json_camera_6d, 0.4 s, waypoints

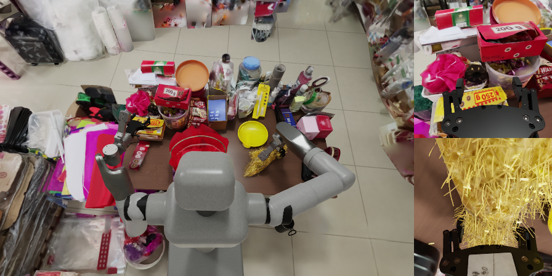R 399 69 1350, 15 35 93, -61 -71 36, 67. L -323 -99 1153, 28 -68 67, 96 27 -13, 70. Camera 1239, 1 -47 -88
{"right": {"position": [0.399, 0.069, 1.350], "rotation": [-0.780, 0.617, -0.105, -0.608, -0.706, 0.364], "gripper": 0.067}, "left": {"position": [-0.323, -0.099, 1.153], "rotation": [0.092, -0.680, -0.727, 0.956, 0.265, -0.127], "gripper": 0.070}}

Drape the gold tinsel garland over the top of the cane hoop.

{"right": {"position": [0.399, 0.071, 1.352], "rotation": [-0.781, 0.616, -0.106, -0.606, -0.705, 0.368], "gripper": 0.017}, "left": {"position": [-0.323, -0.099, 1.153], "rotation": [0.092, -0.680, -0.727, 0.956, 0.265, -0.127], "gripper": 0.070}}
